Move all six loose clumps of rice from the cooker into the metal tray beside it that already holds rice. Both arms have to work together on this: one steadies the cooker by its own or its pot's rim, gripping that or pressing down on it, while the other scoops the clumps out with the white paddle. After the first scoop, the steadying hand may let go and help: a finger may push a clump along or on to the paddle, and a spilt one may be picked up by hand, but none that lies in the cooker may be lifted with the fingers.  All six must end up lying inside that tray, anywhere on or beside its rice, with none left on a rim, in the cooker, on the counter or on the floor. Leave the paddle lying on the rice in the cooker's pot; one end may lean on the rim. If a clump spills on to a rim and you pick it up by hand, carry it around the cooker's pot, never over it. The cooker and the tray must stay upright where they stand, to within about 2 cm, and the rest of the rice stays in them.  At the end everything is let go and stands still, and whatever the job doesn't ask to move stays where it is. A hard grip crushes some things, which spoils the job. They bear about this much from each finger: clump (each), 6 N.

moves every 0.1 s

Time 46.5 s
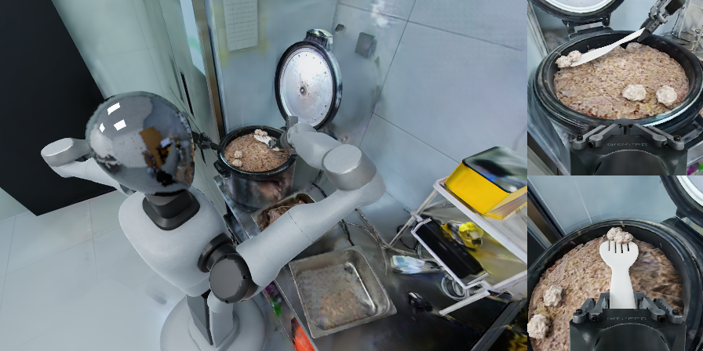C546 R506679465468571563595524521034e549593335 L450684466578562511515500401000e320641400

R501502503504495488490 L497506500
R501500503506493483490 L497506500
R502499503506493482490 L497506499
R499498502501499496490 L497506499
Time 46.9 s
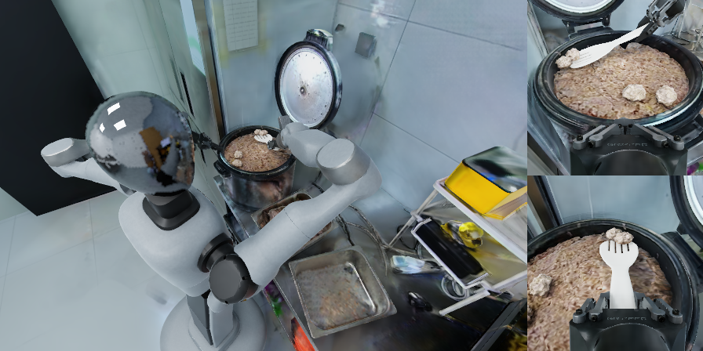C546 R507679466477572565596504529034e546590336 L450684466578562511515500401000e320641400

R496497500495504510490 L497506500
R499498501497504509490 L497506500
R501499502e505506499 L497506499
L497506499
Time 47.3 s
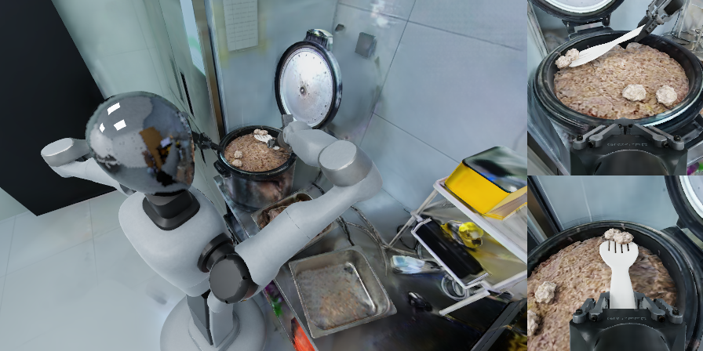C546 R507679466473572564596513525034e547591336 L450684466578562511515500401000e320641400

L497506500
L497506500
L497506499
L497506499
L497506500
L497506500
L497506499
L497506499
R499503502501499500490 L497506500
R498506504503499500490 L497506500
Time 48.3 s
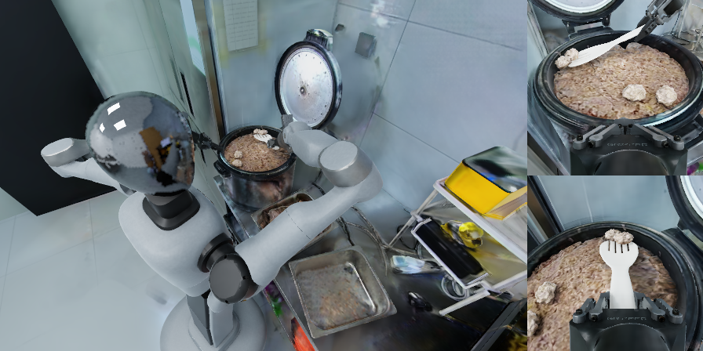C546 R506679467473571565596513526034e548592336 L450684466578562511515500401000e320641400

R498509506504500500490 L497506499
R498511506504500500490 L497506499
R498509505504500500490 L497506500
R498508504504500500490e510516501 L497506500
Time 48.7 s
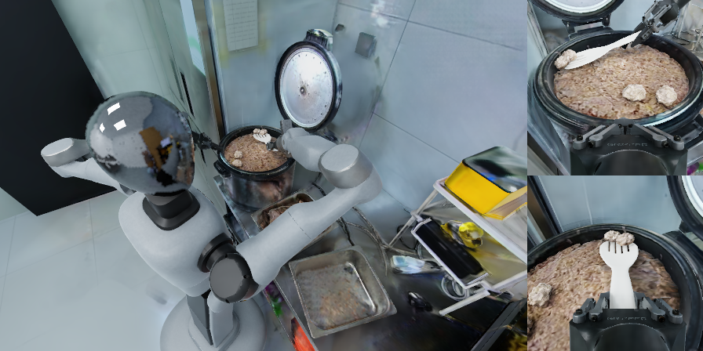C546 R506682469473567569596510527034e550595337 L450684466578562511515500401000e320641400

R499505501503500501490e512516497 L497506499
R499503499502500503490 L497506499
R501498497506499499490 L497506500
R502495496511498495490 L497506500
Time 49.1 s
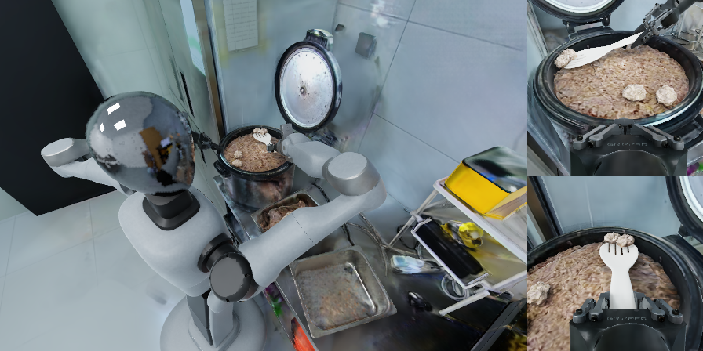C546 R506682469473562574595507529034e553599334 L450684466578562511515500401000e320641400

R503490489510498495490 L497506499
R503486484507499497490e511501477 L497506499
R492479479499505497490e502489480 L497506500
R478476474492510498490 L497506500
